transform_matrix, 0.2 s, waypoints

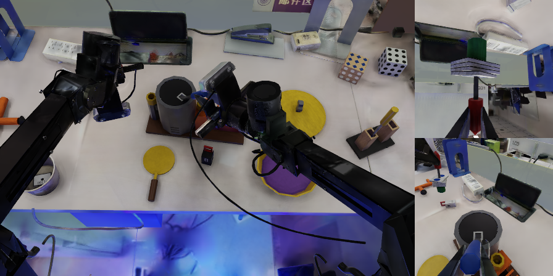R 435 6 206, 65 69 -32, 73 -69 1, 15. L 498 220 228, 76 19 -63, -24 97 1, 15. Camera -11 8 840, 47 -2 -88, -2 -100 1
right matrix: 0.212 0.728 0.652 0.435 0.239 -0.685 0.688 0.006 0.948 0.010 -0.319 0.206; gripper: 0.015
left matrix: -0.609 -0.243 0.755 0.498 -0.148 0.970 0.193 0.220 -0.780 0.006 -0.626 0.228; gripper: 0.015

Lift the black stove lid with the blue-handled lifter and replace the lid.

right matrix: 0.128 0.728 0.673 0.428 0.156 -0.685 0.712 0.001 0.979 0.013 -0.201 0.201; gripper: 0.000
left gripper: 0.000
